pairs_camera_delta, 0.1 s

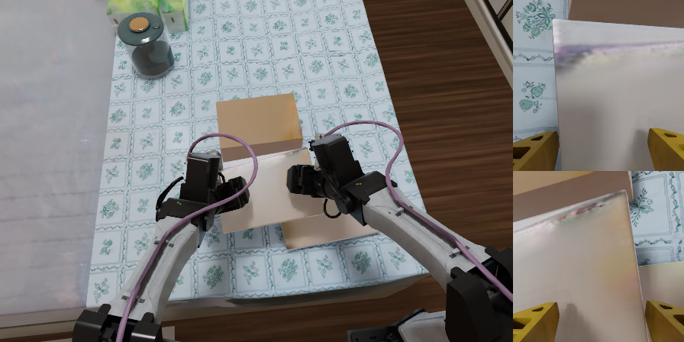R 117 16 840, -29 -9 95, 96 4 29, 59. L -68 49 832, 24 -12 96, 93 -27 -26, 59. Camera 874, -2 -45 -89

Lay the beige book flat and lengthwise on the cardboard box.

R: position x=-39 y=-37 z=-22 rotation rx=+1.5 ry=-10.9 rz=-3.6 grip=-1 | L: position x=+28 y=-54 z=-20 rotation rx=+5.4 ry=+7.4 rz=+2.3 grip=-1
